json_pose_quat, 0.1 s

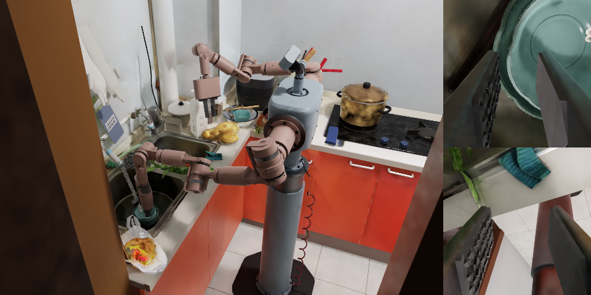R 445 -125 415, -23 29 -93, -45 -88 -16, 34. L 581 333 94, 2 -2 -100, 70 -71 3, 21. Camera -250 1457 1394, 31 -77 -56, -93 -37 0
{"right": {"position": [0.445, -0.125, 0.415], "rotation": [0.119, -0.958, 0.215, 0.149], "gripper": 0.034}, "left": {"position": [0.581, 0.333, 0.094], "rotation": [0.015, 0.925, 0.380, 0.006], "gripper": 0.021}}

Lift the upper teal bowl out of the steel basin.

{"right": {"position": [0.446, -0.128, 0.417], "rotation": [0.119, -0.957, 0.218, 0.147]}, "left": {"position": [0.581, 0.333, 0.090], "rotation": [0.015, 0.924, 0.382, 0.007], "gripper": 0.022}}
